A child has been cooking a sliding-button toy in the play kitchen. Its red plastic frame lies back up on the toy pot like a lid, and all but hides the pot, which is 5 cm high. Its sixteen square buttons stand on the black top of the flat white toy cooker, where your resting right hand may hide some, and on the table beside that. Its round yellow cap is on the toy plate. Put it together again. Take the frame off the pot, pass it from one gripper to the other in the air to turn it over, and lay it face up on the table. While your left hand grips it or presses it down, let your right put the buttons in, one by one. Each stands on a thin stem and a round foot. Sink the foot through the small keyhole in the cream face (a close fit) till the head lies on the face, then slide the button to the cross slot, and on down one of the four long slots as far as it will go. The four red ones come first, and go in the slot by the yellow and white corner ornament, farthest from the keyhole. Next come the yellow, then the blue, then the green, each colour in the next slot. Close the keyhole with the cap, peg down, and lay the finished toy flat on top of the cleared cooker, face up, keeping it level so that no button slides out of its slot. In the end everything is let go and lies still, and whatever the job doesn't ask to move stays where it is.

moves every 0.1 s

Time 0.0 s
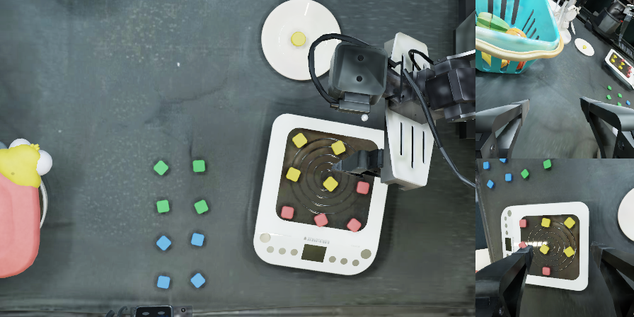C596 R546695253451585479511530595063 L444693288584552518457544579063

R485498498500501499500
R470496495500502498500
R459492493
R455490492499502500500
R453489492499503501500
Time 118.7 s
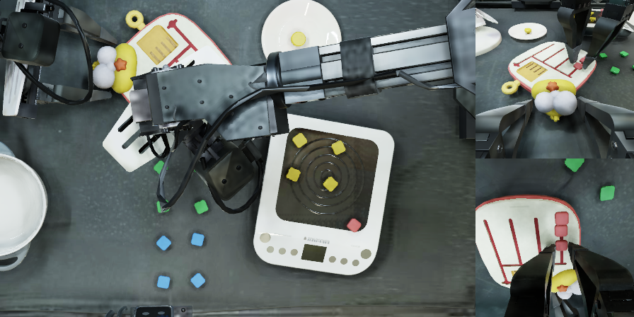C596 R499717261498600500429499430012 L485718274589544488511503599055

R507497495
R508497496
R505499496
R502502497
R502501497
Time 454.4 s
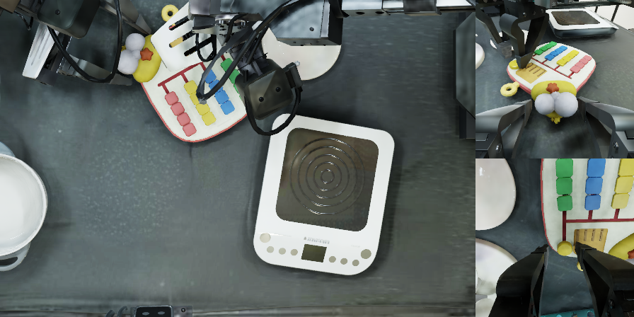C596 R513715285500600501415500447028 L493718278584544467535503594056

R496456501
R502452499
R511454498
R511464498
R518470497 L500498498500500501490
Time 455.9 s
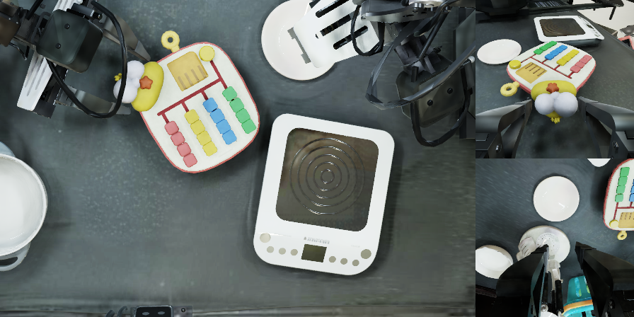C596 R544678282497600502415498448028 L493709268582548468535504594056

R527478493 L510467486
R512490495 L517468483
R502499497 L528475482
R501501497 L535484481
R500501497 L539490481
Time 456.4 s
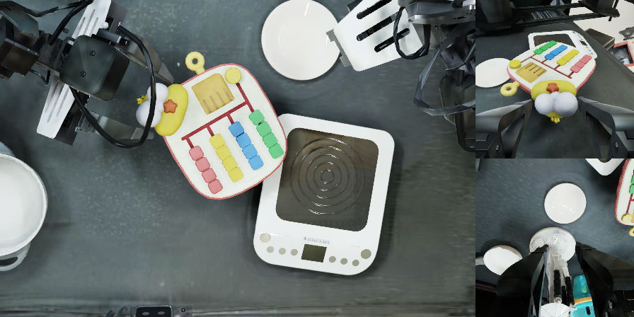C596 R549674281497600502415498448028 L501701261582548468535503593056

R499500498 L539497481
L539497481
L539496481
L540494480
L540495480
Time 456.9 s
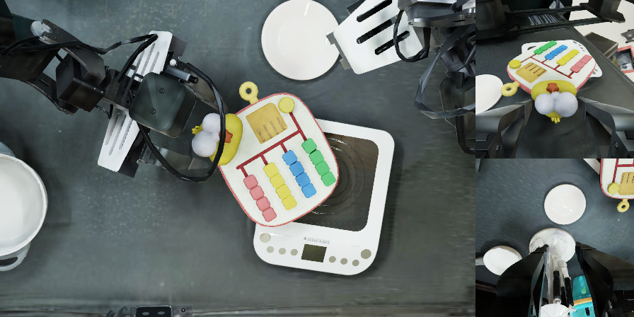C596 R549674281497600502415498447028 L516702253582548468535503594056

L538495481
L534493483
L528492487
L523495489
L520496490
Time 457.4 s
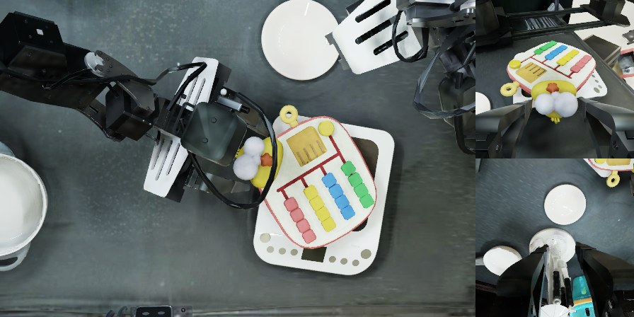C596 R549674281497600502415499447028 L527703247582548468535503594056

L518496492
L516495493
L512492496
L510493497
L509495496
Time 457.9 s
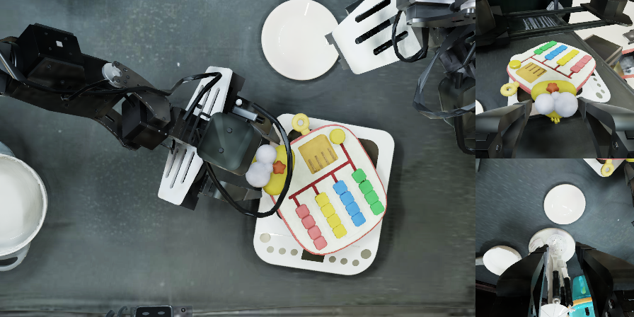C596 R549674281497600502415498447028 L530705246581549468535503594056

L509497496
L509497496
L509495496
L508492497
L507490498
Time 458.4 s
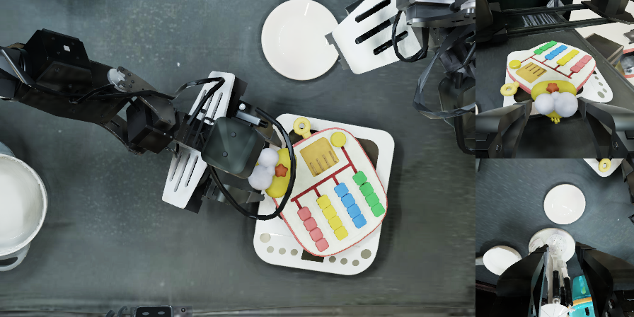C596 R549674281497600502415498447028 L531708245581549468534503594056

L507489499
L506490498
L506490498
L505492498
L503494500
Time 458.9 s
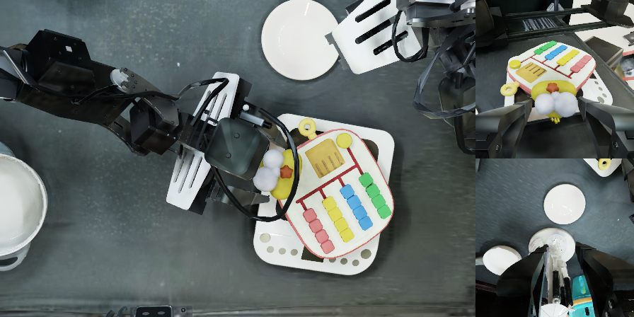C596 R549674281497600502415498447028 L533706244582547468535503594056

L501496500
L501498500
L500498500
L500498500
L500498500
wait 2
L498500499
L496502498
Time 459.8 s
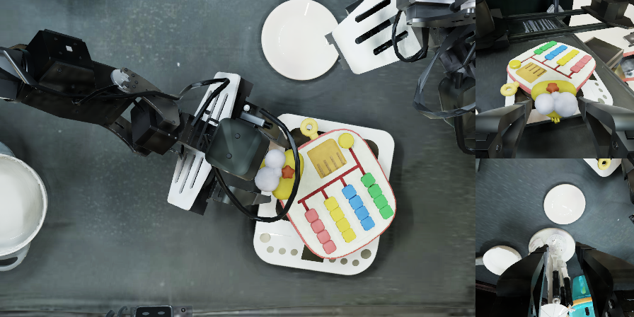C596 R549674281497600502415498447028 L533705244583547468535503594056

L495504499
L494507499
L495509501
L495510500
L495512500
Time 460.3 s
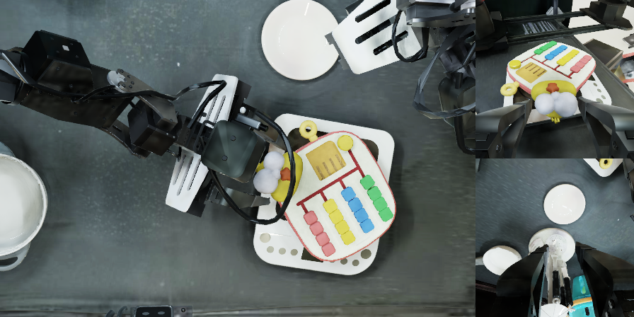C596 R549674281497600502415498447028 L533705244583545468535502594056

L496514500
L495518500
L495518500
L495518501
L495518501
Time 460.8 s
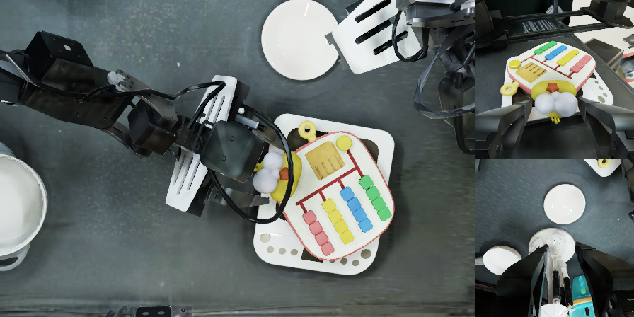C596 R549674281497600502415498447028 L533708244584545468535502594056

L495516501
L495514500
L495511501
L495512501
L495511500
L495511501
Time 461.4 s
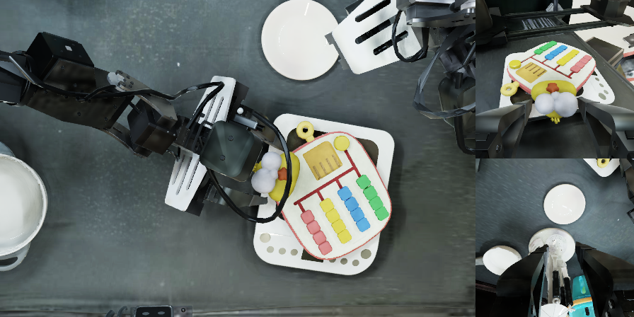C596 R549674281497600502415498447028 L532709244583545468535503594056

L496509501
L496509501
L500500500500500500490
hold
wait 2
L499501500500500500514
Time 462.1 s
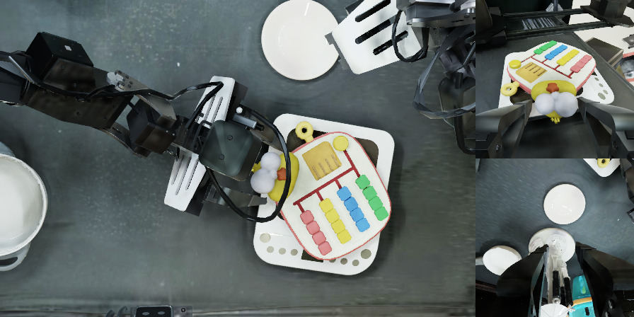C596 R549674281497600502415498447028 L532709244583545468534503594056

L500501500500500500508
L500500500500500500507
L501497500
L501497500
L501497499
L501497500
L501497500
L495493502
L489490505
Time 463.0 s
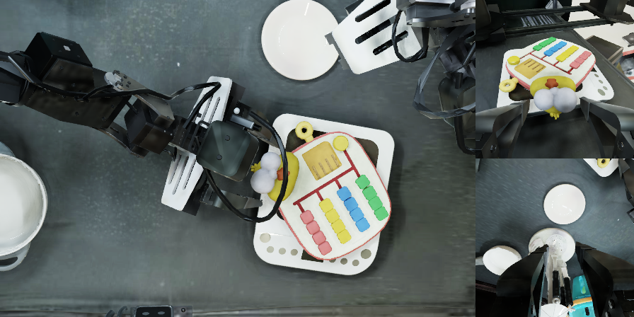C596 R549674281497600502415498447028 L531710244583546468535503594062

L485485507
L484481508
L481470511
L477463515
L476456517
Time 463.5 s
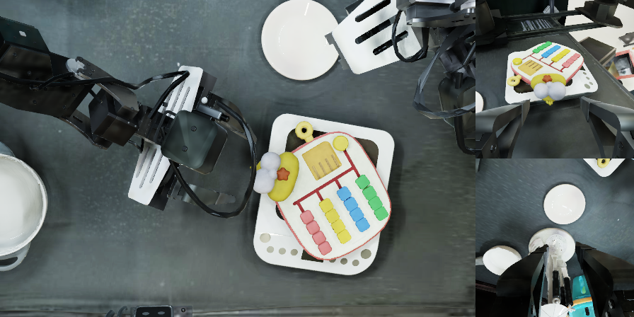C596 R549674281497600502415498447028 L522701246582546467536504593062

L475457518
L474458517
L473458516
L482474512
L492488509
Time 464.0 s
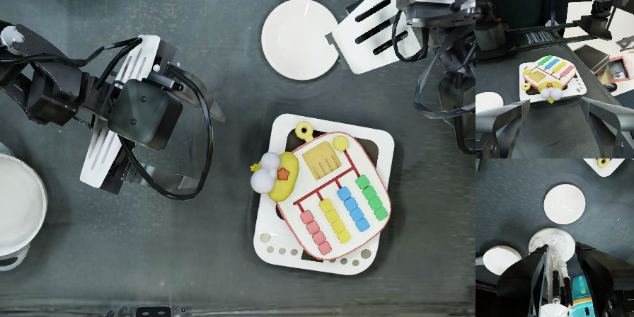C596 R549674281497600502415498447028 L512686250583545467536503593062

L498498505
L500499506
L500500506
L501499506
L501499505
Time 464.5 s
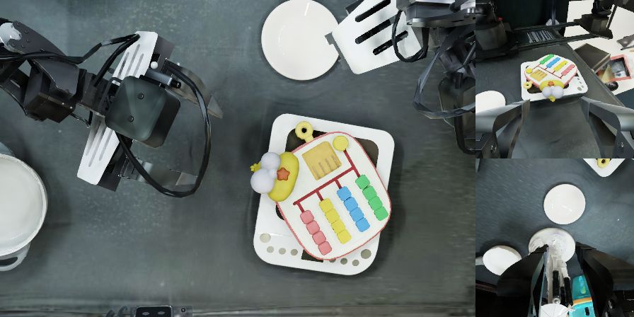C596 R549674281497600502415498447028 L511686251583545467535503594062

hold
hold
hold
hold
hold
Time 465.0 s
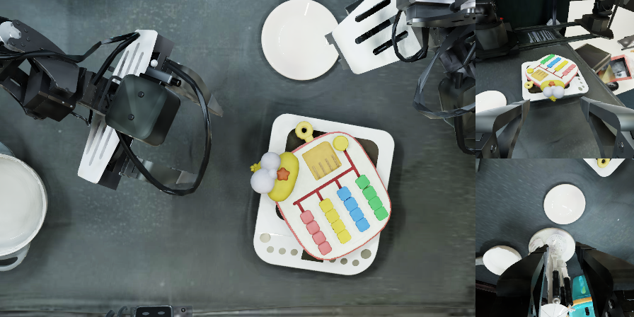C596 R549674281497600502415498447028 L511686251583545468535503594062

hold
hold
hold
hold
hold
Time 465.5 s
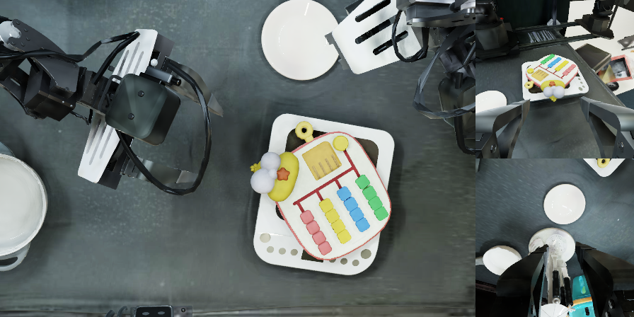C596 R549674281497600502415498447028 L512686252583545468535503594062

hold
hold
hold
hold
hold
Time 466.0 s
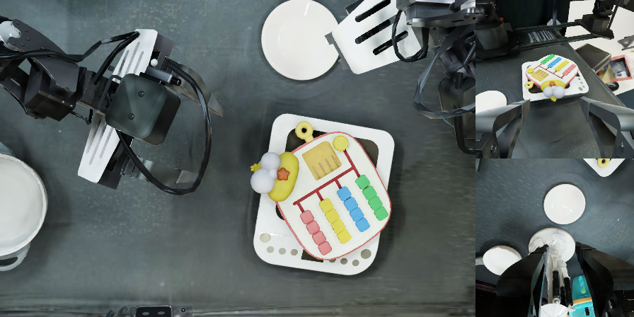C596 R549674281497600502415498447028 L512686252583545468535503594062

done
